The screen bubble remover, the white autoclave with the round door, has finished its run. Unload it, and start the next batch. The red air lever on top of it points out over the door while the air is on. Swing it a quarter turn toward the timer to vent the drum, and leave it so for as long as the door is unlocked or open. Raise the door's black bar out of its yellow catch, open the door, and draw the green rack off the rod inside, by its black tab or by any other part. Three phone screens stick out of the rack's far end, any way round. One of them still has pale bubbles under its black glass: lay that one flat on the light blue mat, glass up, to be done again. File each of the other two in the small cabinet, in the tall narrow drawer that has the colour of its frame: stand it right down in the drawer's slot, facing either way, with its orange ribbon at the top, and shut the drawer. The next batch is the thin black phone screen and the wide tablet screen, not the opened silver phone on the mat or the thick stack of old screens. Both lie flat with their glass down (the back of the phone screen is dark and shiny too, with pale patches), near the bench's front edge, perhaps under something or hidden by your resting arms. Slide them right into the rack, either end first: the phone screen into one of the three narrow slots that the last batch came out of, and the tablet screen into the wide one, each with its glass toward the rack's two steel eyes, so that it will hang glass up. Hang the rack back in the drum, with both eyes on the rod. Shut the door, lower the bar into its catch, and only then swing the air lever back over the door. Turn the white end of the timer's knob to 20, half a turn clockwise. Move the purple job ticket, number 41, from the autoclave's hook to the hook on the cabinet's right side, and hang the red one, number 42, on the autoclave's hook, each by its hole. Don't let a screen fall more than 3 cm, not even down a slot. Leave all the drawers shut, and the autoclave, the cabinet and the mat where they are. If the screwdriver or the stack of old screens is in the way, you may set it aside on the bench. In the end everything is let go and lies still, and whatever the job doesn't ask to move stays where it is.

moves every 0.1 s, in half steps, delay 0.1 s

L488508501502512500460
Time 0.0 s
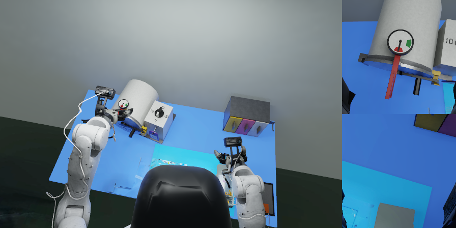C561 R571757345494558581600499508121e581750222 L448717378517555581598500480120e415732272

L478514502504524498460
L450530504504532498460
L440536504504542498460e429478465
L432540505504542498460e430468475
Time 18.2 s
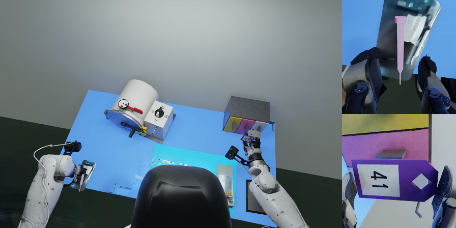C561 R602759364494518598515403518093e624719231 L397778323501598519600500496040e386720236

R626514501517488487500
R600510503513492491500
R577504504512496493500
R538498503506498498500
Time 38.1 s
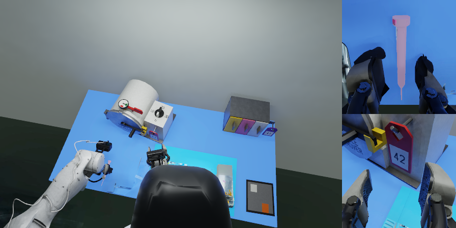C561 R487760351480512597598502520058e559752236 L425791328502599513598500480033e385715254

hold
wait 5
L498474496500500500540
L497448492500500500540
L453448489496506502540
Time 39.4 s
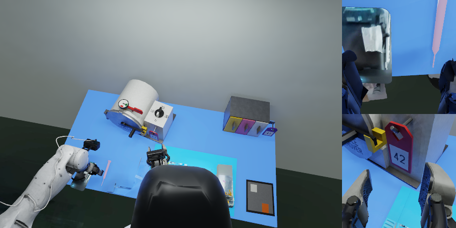C561 R487760351480512597598502520058e559752236 L408780324503600506596499472089e377702252

L433494491492504505500
L469498494
L486500499e496488504
Le498490504
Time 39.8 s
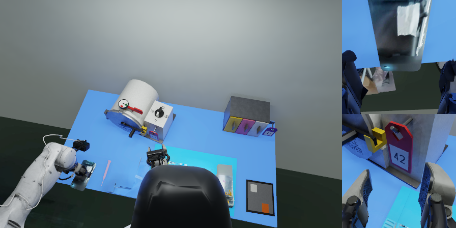C561 R487760351480512597598502520058e559752236 L397779322501600501595500469090e375697251

hold
hold
hold
L500520500
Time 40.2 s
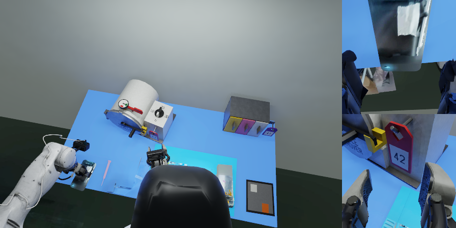C561 R487760351480512597598502520058e559752236 L397779322500600501595500468090e375697251

L500538500
L502550498
L502552496
L504542496
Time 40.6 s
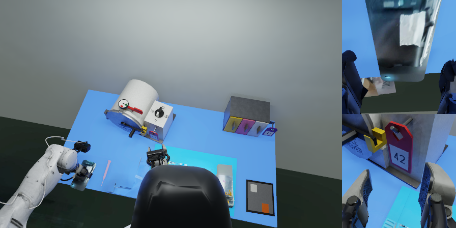C561 R487760351480512597598502520058e559752236 L396786323500600502595501469090e376699252

L504532496e505504510
L504516498e501496508
L500504498
hold
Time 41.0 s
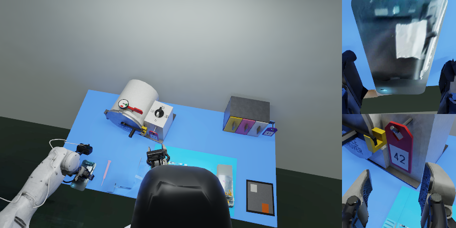C561 R487760351480512597598502520058e559752236 L397791322500600501595500468090e377701253

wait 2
L500500500500500500494
L500500500500500500494
L500500500500500500488
L500500500500500500488
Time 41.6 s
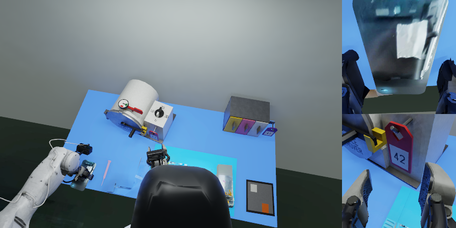C561 R487760351480512597598502520058e559752236 L397791322500600501595500468084e377700253

L500500500500500500488
L500500500500500500488
L500500500500500500488
L500500500500500500488
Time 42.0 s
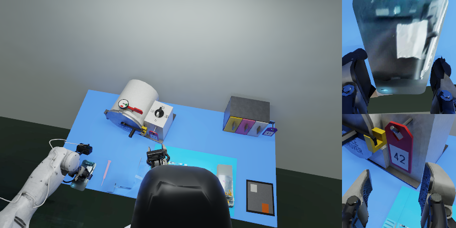C561 R487760351480512597598502520058e559752236 L397791322500600501595500468069e377700253

L500500500500500500488
L500500500500500500494
L500500500500500500494
L500500500500500500494
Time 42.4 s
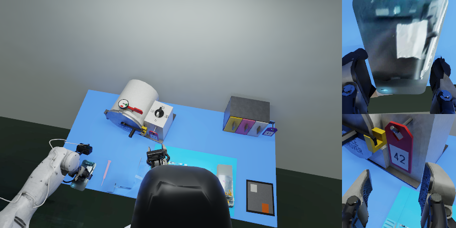C561 R487760351480512597598502520058e559752236 L397791322500600501595500468068e377700253

L500500500500500500504
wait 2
L497496488
L494492476
L494498472
L496504476
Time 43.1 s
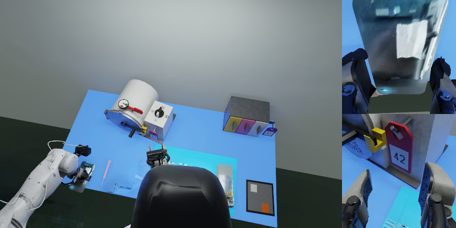C561 R487760351480512597598502520058e559752236 L396791320500600501595500469068e376698251

L501506486
L502502494
hold
hold
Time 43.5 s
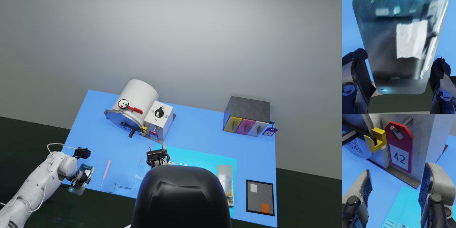C561 R487760351480512597598502520058e559752236 L396791317500600501595500469068e375696250

hold
L502500500500500500520
L500500500500500500520
L500500500500502500515
hold
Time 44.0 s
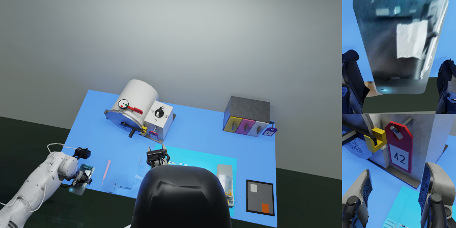C561 R487760351480512597598502520058e559752236 L396791317500600501595500469087e375696250

hold
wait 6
R510488497497492508494 L502474502500498500500
R520476493491484517494 L506450504502496498500
R539460491484476527488 L534444530507480485500
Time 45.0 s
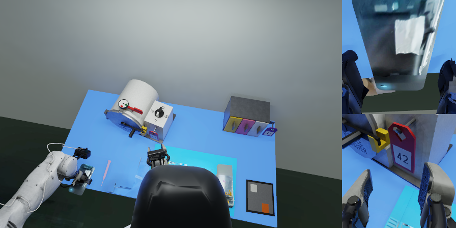C561 R487758350475514596597507524055e562752235 L396788317501600501595500469087e375695250

R547450487481470536488 L562450550510466473500
R557442488479468538488 L579456562516460467500
R557446486475466538490 L581458564518456467500
R559444488471468538494 L580462556520456466500
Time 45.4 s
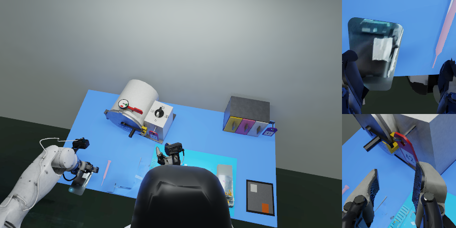C561 R494749346449519584583537543039e575751233 L409779327518598512598483493087e374694249

R557446490469468536500 L580466552520458466500
R555446490468470534500 L573470545520458468500
R558446494466472533500 L571472543522456468500
R555446490464470531500 L567474535524458470500
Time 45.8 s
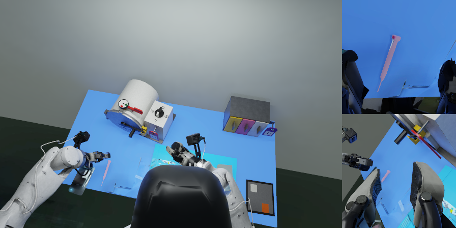C561 R504739342424520562556568547035e584749235 L425771339533588535589459519087e375698247

R558448492462470529500 L566478531526458470500
R557446490458472527500 L562482526526458468500
R557442490456474525500 L560484522526460468500
R555442488460476523500 L554488520528460468500
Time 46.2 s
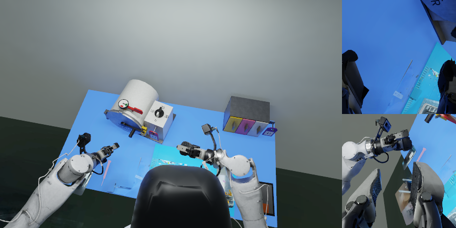C561 R513728337408517536529590531035e588746244 L437766347534570562570436533087e379708239

R551444488461478519500 L553488518530462466500
R540458493469482514500 L551492514529462464500
R530466498479488510500e544470525 L547494515529462464500
R516484501488496505500e547472509 L549502512527462464500
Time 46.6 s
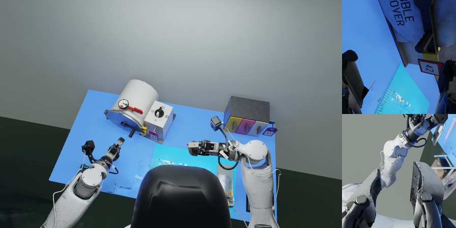C561 R522717334402510516511599508035e593742252 L448762353525542587539413530087e394727229

R508502503 L545506513525462464500
R502506500 L543508511524466466500
L539510509522468468500
Re528484500 L533510508516476475500
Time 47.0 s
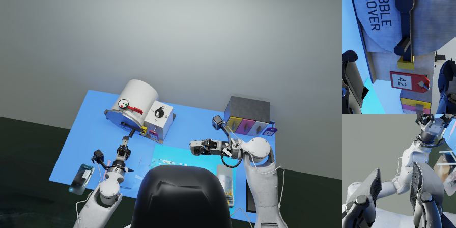C561 R523717334402511516512599507035e598739253 L454761356510521597514403520087e410739224

Re532480500 L527510508511484481500
R502504502 L512506505505492490500
L508506501
hold
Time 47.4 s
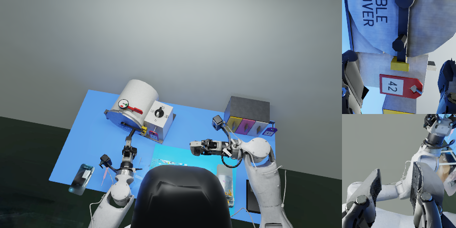C561 R523717334402511516512599507035e601737252 L458762357503513599501401513087e420743224

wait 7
L501502516500500500494
L500504532500500500494
L501504544500500500488
L502504548500500500488
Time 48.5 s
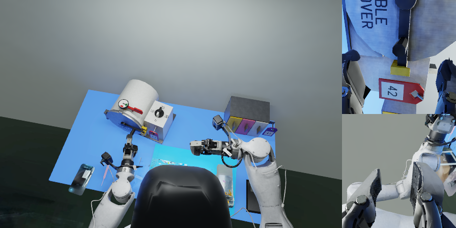C561 R523717334402511516512599507035e601737252 L459763361503514599501401514081e422744227

L499504542500500500488
L499504536500500502488
L497502520500500502488
L499500508500500500488
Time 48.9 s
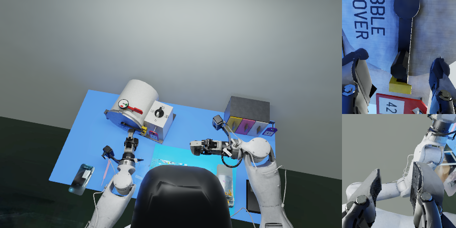C561 R523717334402511516512599507035e601737252 L459764369503513599501401513065e424745234

L498500502500500500488
L498500500500498500488
L498500500500498500488
L498500500500500500492
